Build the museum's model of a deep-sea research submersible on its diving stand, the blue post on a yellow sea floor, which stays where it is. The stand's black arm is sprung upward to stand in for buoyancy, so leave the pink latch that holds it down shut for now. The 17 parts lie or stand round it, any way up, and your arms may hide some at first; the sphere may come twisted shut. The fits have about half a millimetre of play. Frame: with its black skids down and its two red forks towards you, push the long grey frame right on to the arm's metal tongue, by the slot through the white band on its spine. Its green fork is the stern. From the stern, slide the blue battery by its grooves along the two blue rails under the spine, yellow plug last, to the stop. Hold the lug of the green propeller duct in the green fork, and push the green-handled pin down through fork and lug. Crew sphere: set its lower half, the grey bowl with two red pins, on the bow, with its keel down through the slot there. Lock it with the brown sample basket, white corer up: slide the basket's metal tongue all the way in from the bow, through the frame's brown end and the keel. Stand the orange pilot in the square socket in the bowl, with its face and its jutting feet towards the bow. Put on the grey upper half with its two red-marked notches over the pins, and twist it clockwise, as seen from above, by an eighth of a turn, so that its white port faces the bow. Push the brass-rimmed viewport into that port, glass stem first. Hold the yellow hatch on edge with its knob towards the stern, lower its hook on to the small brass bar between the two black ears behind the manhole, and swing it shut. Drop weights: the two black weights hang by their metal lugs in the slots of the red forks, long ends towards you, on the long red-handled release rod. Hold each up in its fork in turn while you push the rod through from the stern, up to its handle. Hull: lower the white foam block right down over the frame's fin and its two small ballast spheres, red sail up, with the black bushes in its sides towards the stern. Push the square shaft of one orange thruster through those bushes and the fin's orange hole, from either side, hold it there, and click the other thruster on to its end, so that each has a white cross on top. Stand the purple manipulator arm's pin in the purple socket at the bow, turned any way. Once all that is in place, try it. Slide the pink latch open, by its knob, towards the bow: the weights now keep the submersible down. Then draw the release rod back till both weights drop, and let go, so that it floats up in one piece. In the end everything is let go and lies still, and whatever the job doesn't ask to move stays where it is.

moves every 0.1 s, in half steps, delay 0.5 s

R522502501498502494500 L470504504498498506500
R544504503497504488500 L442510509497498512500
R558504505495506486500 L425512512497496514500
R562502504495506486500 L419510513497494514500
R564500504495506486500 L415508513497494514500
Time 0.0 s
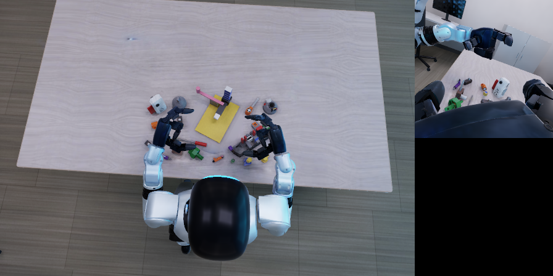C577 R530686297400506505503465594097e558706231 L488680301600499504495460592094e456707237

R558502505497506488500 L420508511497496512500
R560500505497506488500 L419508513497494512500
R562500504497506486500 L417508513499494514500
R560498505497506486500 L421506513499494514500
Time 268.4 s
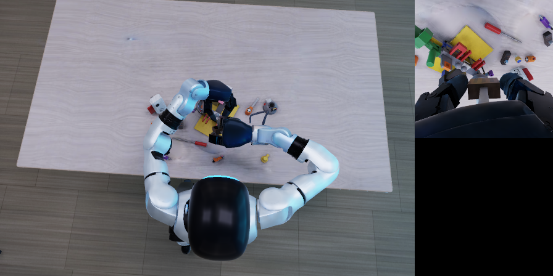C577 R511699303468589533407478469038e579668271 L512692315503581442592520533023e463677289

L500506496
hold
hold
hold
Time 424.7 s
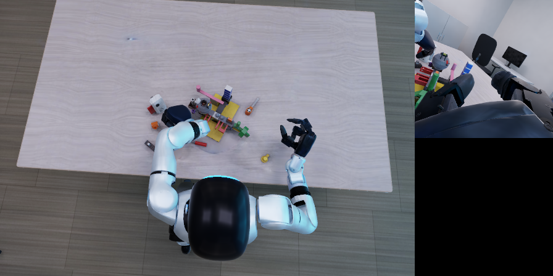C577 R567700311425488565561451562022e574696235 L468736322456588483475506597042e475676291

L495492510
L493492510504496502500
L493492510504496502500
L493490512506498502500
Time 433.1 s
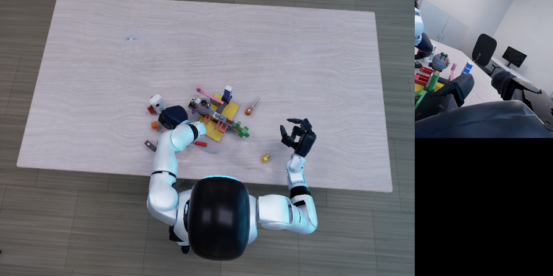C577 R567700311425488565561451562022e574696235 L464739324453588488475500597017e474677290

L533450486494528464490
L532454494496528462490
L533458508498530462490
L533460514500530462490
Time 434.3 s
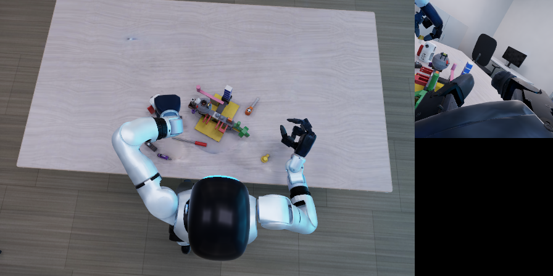C577 R567700311425488565561451562022e574696235 L471713324496599488509512599017e451650286

L526476569504526462490
L530476570504524464490
L523474559506518472490
L515474553507512478490
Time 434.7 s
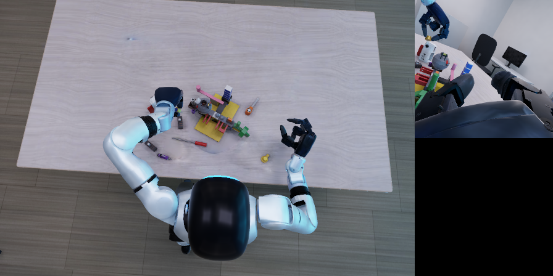C577 R567700311425488565561451562022e574696235 L476710329516597483527512596017e448650284

L511480545507508480490
L513482543507508480490
L504480540507504482490
L506476534507502486490
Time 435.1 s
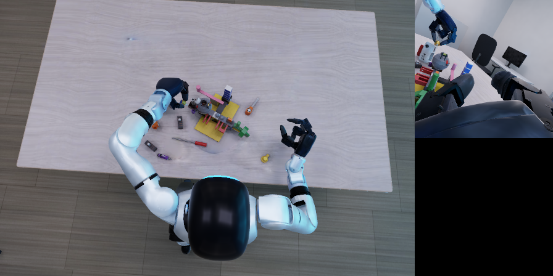C577 R567700311425488565561451562022e574696235 L480711338531592477542509590017e449657287

L505480524507498490490
L507482518508496494490
L509490510506496496490
L513494509506496496490
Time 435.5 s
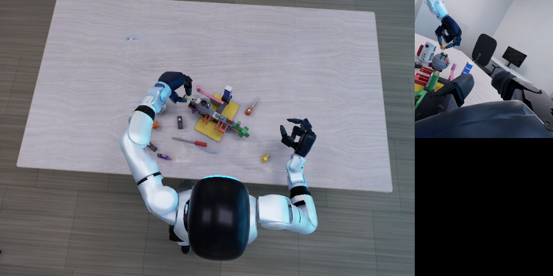C577 R567700311425488565561451562022e574696235 L482712342537589473549506587017e453663289

L508492508504496496490
L503488512506496496490
L501486510504496496490
L499486510506496496490
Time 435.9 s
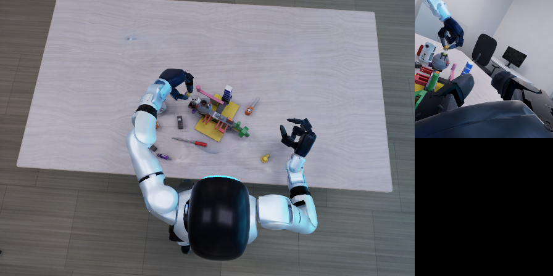C577 R567700311425488565561451562022e574696235 L483712344539588474550504587017e456666290

L499484512506496496490
L499484510504496496490
L497484512504496498490
L497484512504496498490
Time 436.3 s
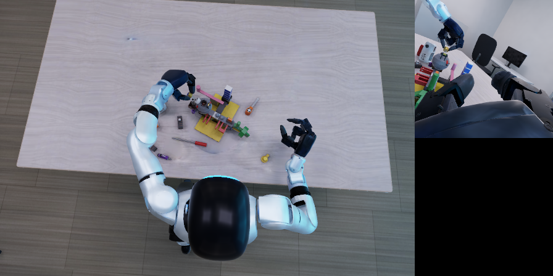C577 R567700311425488565561451562022e574696235 L485713344539588474550504587017e456666290

L497484512506496498490
L499484512506496496490
L499484512506496496490
L497482514506496496490
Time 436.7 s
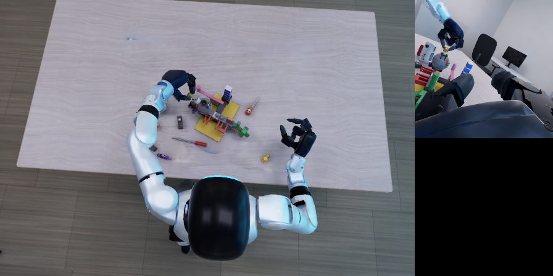C577 R567700311425488565561451562022e574696235 L485713343539588474550504587017e456666290

L497482514506496496490
L497482512506496496490
L499484510504496496490
L501486510504496496490
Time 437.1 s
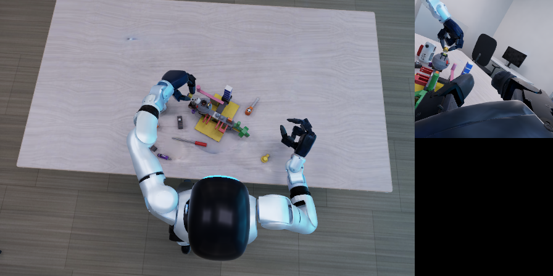C577 R567700311425488565561451562022e574696235 L485713343539588474550504587017e456666290

L499484512506496496490
L499484512506496496490
L499484512506496496490
L499484512506496496490
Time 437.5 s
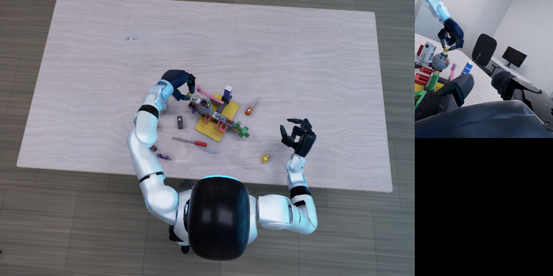C577 R567700311425488565561451562022e574696235 L485713343539588474550504587017e456666290

L499484512506496496490
L499484512506496496490
L499484510504498496490
L498488508
L498492504
L500496502
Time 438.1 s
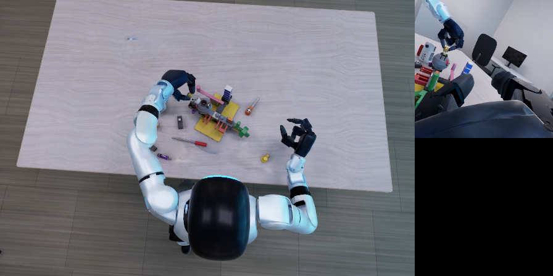C577 R567700311425488565561451562022e574696235 L485713344539588474549503587017e456666290

hold
hold
hold
hold
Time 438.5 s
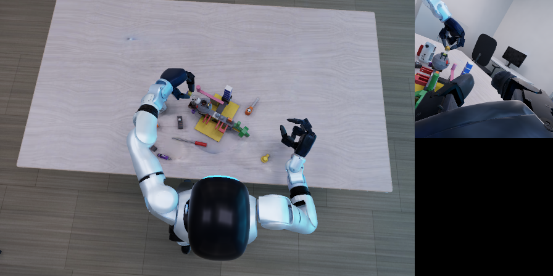C577 R567700311425488565561451562022e574696235 L484711345541588476548501587017e456666290

L506502496498502500490
L508508494494502500490
L508508494494502500490
L506508494494504500490
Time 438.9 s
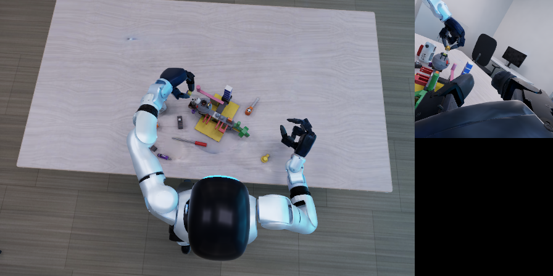C577 R567700311425488565561451562022e574696235 L484711345541588476549501587017e456666290

L502510492492504500490
L504510492494504498490
L502504496
hold
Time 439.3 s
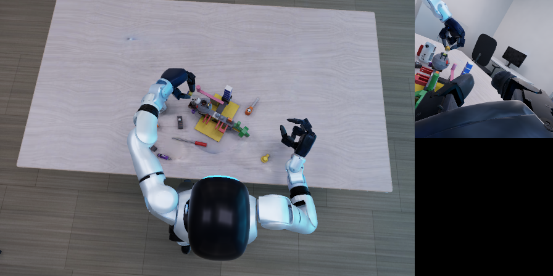C577 R567700311425488565561451562022e574696235 L485711344541588474550503587017e457667290

L500502498
L502504498
hold
hold
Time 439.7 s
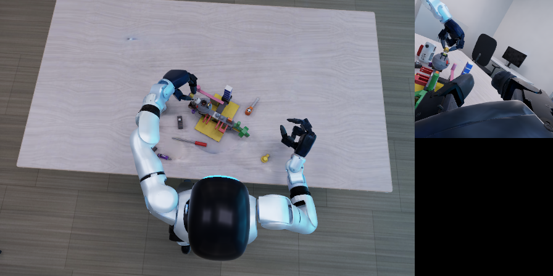C577 R567700311425488565561451562022e574696235 L486713343541587471552505586017e458668290

hold
hold
hold
hold
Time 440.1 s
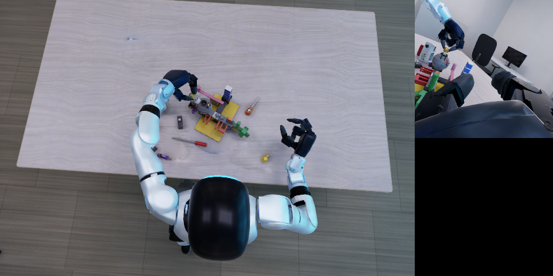C577 R567700311425488565561451562022e574696235 L486713343541586471552505586017e458668290

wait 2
L498502498
L498504498498498502490
L498504498
L494502500
L496498502
L496496502
L496496502
L496496502
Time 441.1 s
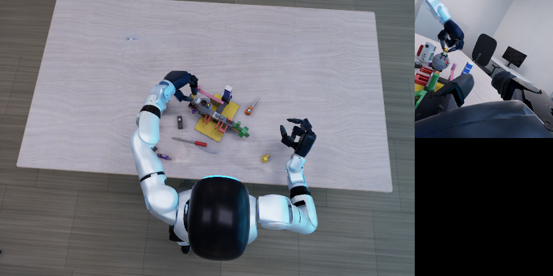C577 R567700311425488565561451562022e574696235 L486714343540586470551506586017e458668290

L496496502
L496496502
L496496502
L496496502
L496496502
L496496502
L496496502
L498498502
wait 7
L500496500
L500496500502502500490
hold
L502500498
hold
L502502498
hold
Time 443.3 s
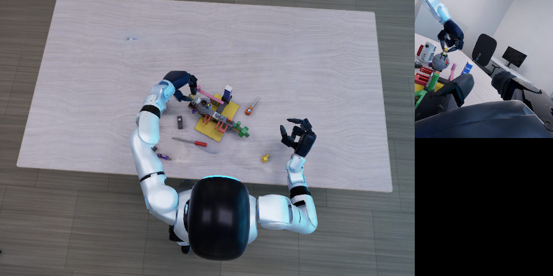C577 R567700311425488565561451562022e574696235 L486713343540587470551506586017e458668290

L500502498
L500502498
L502502498
L502502498
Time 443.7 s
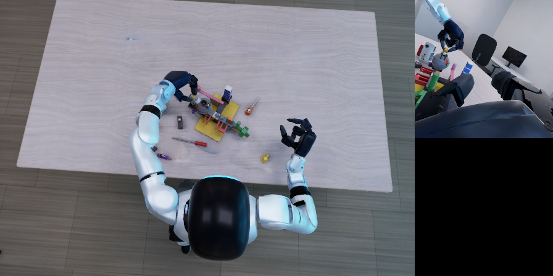C577 R567700311425488565561451562022e574696235 L487713343540586470551506586017e457667290

L502504498
L504506498
L506506496
L510508493
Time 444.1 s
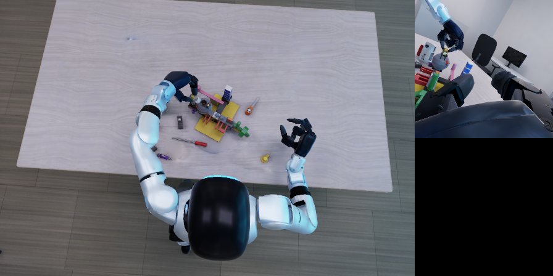C577 R567700311425488565561451562022e574696235 L487714342541586470551506586017e457667290

L510510491
L506508496
L506506496
L506506496
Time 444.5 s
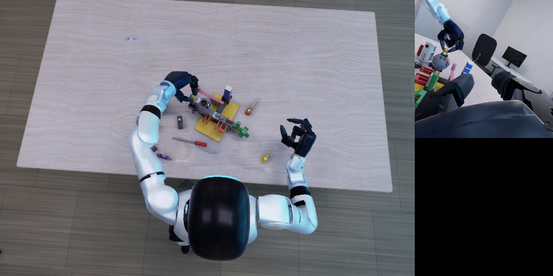C577 R567700311425488565561451562022e574696235 L487714343541587471550505586017e457667290

L500500500500500500490
hold
hold
hold
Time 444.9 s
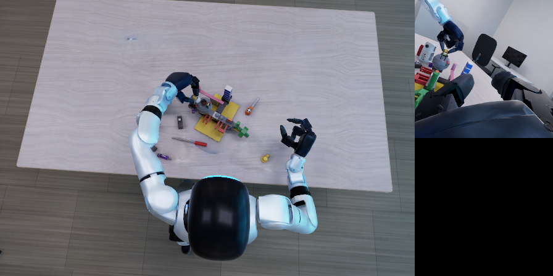C577 R567700311425488565561451562022e574696235 L488714342541586471550505586017e457667290

L498500500
L496498502
L494496504
L494498504500502500490
hold
L502502498
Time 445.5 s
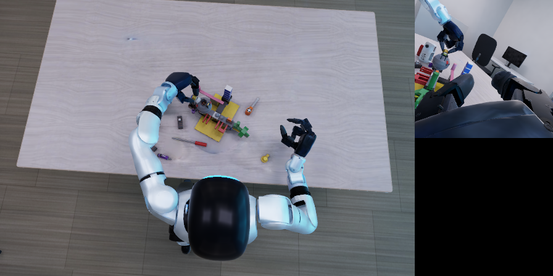C577 R567700311425488565561451562022e574696235 L488714342541586471550505586017e457667290

L502504498
L504504496
L502504498
L504504496
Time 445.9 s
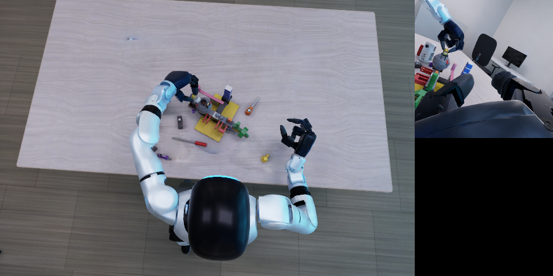C577 R567700311425488565561451562022e574696235 L487714343541587471551505586017e458667290

hold
hold
hold
hold
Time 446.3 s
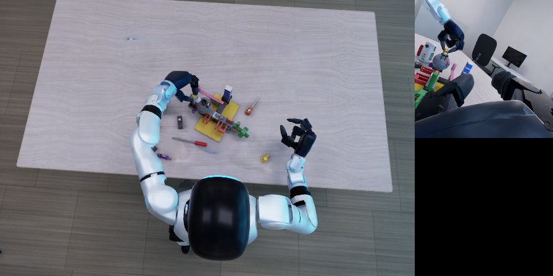C577 R567700311425488565561451562022e574696235 L488714343541586470551505586017e458668291

hold
hold
L498502502
hold
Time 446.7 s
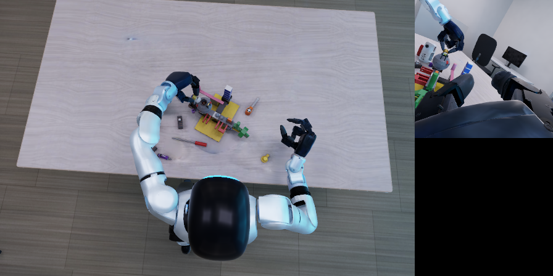C577 R567700311425488565561451562022e574696235 L488714342541586470551505586017e458667291

hold
L502504498
L504506496
L504506496
L504506496
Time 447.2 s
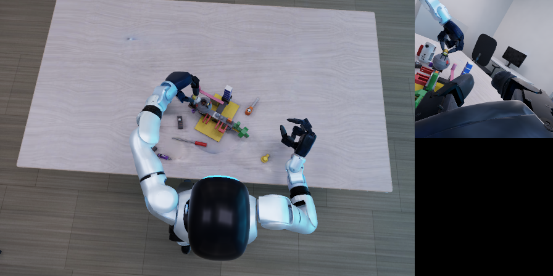C577 R567700311425488565561451562022e574696235 L488714343541587471551505586017e458667290

L502504496
L504504496
L506504496
L506504496
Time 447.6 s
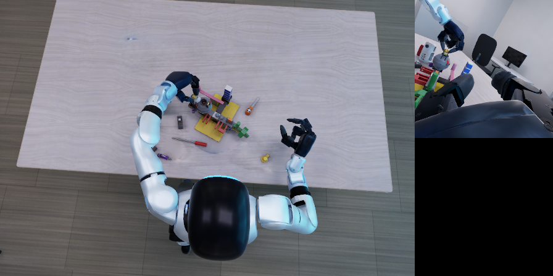C577 R567700311425488565561451562022e574696235 L488714343541586471551505586017e458667291

L506506496
L500500500500500500490
hold
hold
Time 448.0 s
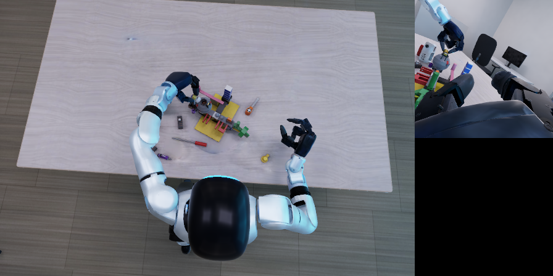C577 R567700311425488565561451562022e574696235 L488714342541587471550505586017e458667290

hold
L498500500
L496498502
L496498502
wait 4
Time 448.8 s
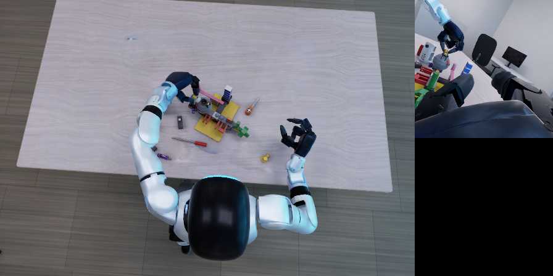C577 R567700311425488565561451562022e574696235 L488714342541587471551505586017e458667290

hold
hold
hold
L502500500498504498490
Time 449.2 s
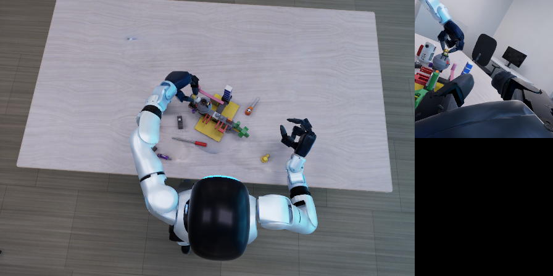C577 R567700311425488565561451562022e574696235 L487714343541587472550505586017e458668291

L502500500496506498490
L500498502496506496490
L498498502496506494490
L496498502498504496490
L498494502
L498496500
L498496502
L498496502
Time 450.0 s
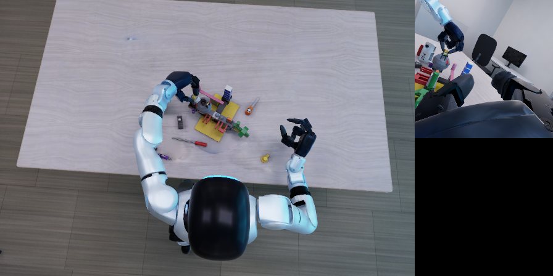C577 R567700311425488565561451562022e574696235 L488715343540585467554507584017e460670291

L500496502
L500496502
L498496502
L498494504
